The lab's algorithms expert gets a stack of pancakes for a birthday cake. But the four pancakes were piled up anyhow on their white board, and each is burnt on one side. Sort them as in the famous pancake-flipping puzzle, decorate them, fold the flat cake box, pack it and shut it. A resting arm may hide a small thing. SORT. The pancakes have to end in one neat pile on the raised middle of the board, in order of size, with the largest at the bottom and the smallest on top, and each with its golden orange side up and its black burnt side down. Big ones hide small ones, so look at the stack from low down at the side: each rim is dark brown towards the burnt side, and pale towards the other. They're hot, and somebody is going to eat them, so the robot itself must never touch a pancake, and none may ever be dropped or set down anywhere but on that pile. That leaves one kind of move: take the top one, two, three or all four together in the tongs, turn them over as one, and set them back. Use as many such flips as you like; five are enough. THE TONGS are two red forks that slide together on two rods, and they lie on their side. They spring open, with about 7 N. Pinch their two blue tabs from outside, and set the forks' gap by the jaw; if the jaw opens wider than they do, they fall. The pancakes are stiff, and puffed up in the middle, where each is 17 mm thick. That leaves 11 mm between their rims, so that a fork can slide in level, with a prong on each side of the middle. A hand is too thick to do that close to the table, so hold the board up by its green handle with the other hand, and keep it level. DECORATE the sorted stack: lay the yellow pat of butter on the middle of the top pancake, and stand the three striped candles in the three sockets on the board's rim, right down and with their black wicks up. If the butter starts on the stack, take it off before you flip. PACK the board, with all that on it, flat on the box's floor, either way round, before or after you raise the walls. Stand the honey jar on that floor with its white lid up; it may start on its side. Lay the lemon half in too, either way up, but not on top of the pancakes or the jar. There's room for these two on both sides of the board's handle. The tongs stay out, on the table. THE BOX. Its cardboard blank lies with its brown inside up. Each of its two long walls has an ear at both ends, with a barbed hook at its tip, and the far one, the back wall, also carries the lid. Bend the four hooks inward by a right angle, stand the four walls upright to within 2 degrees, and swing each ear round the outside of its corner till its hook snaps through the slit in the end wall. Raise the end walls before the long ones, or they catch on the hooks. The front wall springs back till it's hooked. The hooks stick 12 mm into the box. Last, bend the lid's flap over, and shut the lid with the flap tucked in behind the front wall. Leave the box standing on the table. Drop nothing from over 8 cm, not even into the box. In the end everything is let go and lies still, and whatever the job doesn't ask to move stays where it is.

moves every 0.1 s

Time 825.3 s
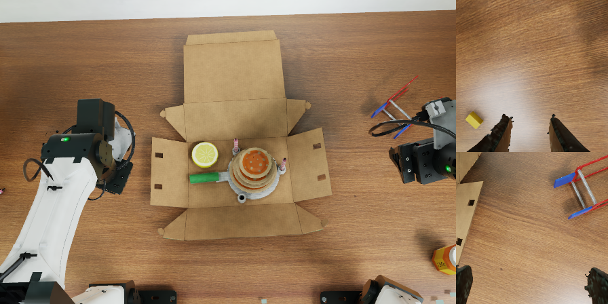C569 R580663311484580558597501525082 L425688308476595519589529464030

L471502501491511502500
L463503500490510503500
L472502500492510503500
L471502500491510503500
L466502500490510503500
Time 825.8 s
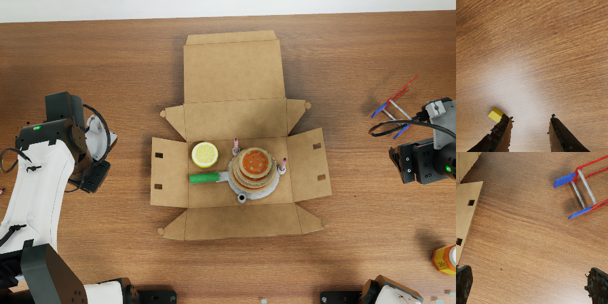C569 R580663311484580558597501525082 L412689308476597508585525454030

L458504500488510504500
L468502499491509504500
L468502499491510504500
L464501498490509505500
L456503498488509505500
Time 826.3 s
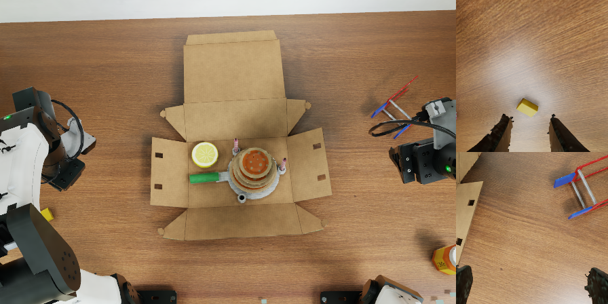C569 R580663311484580558597501525082 L397692308474596496581520445030

L468502497490508504500
L467502497490509504500
L464502498489509504500
L456504497487509505500
L468503497489507504500
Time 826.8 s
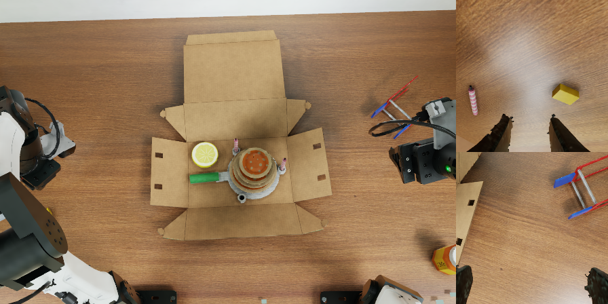C569 R580663311484580558597501525082 L383695308471594484577514437030

L468502496489508504500
L463502497488508504500
L455504496487508505500
L467503495489507504500
L468503496488508504500
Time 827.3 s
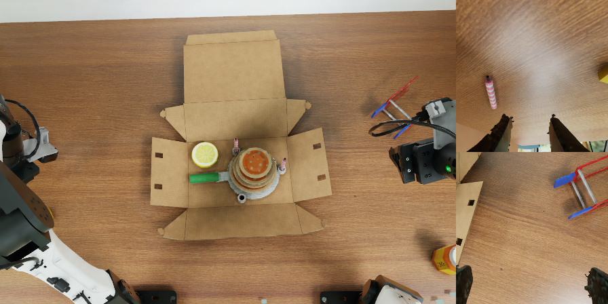C569 R580663311484580558597501525082 L370698308467591474573507432030

L465502498489508504500
L463504497488507504500
L467503494488506503500
L473501496490506503500
L478500497492506503500
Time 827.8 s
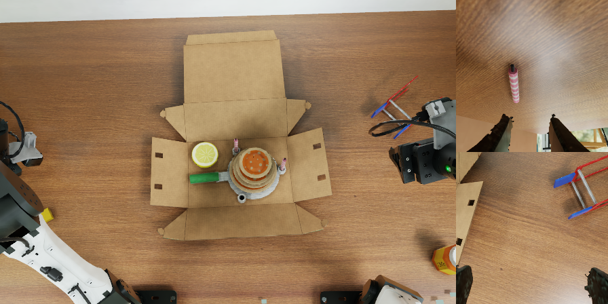C569 R580663311484580558597501525082 L358700308462586465567500426030

L481500497493505503500
L484500498494504503500
L486500499495503502500
L487500499495503502500
L488500498495503502500
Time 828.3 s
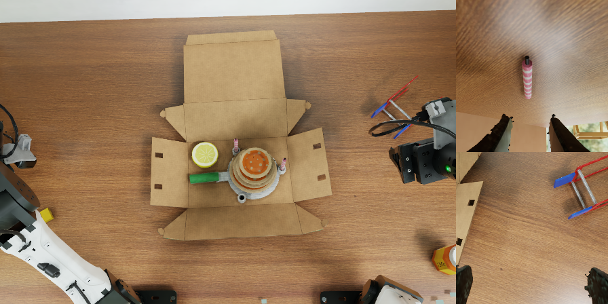C569 R580663311484580558597501525082 L353701308460583462565497424030

L492500497496502502500
L494499497497502501500
L498499500499501500500
L500500502501501499500
L501501502
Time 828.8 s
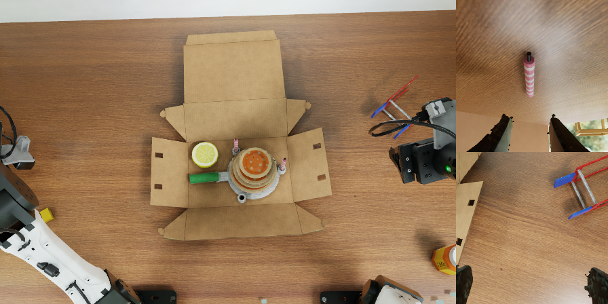C569 R580663311484580558597501525082 L352701308460583461564495423030

hold
L501501501
hold
L501501501
L501501501
L501501501
hold
L500515497499500498500
L499528494498500497500
L499535490497499495500
